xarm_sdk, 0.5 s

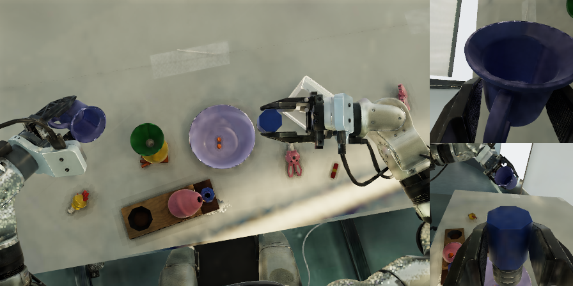R 291 -88 243, 15 99 -4, 98 -14 16, 33. L 360 204 202, 67 -58 -46, -60 -5 -80, 47. Camera 146 16 822, 21 -3 -98, -16 -99 0
right.set_servo_cartesian([290.9, -88.0, 242.8, 103.8, -80.7, 157.6])
right.set_gripper_position(345)
left.set_servo_cartesian([359.9, 204.3, 201.8, -120.2, -22.4, -118.7])
left.set_gripper_position(496)

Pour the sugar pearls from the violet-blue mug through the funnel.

right.set_servo_cartesian([290.7, -87.9, 242.6, 103.8, -80.7, 157.6])
right.set_gripper_position(0)
left.set_servo_cartesian([365.7, 215.6, 213.0, -121.6, -36.6, -100.0])
left.set_gripper_position(41)
